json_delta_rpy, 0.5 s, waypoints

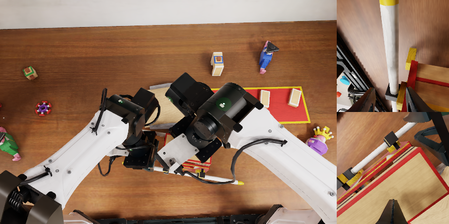R 199 -20 204, -6 22 -97, 76 64 9, 0. L 176 73 115, -33 -28 -90, 94 -22 -28, 31. Camera 66 30 793, 36 -1 -93, -3 -100 0

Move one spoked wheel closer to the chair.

{"right": {"position": {"x": 1.8, "y": 2.4, "z": 10.5}, "rotation": {"roll": 1.3, "pitch": -1.1, "yaw": 0.0}}, "left": {"position": {"x": 5.7, "y": 21.8, "z": -6.6}, "rotation": {"roll": 5.2, "pitch": -2.1, "yaw": -0.5}, "grip": 0.34}}
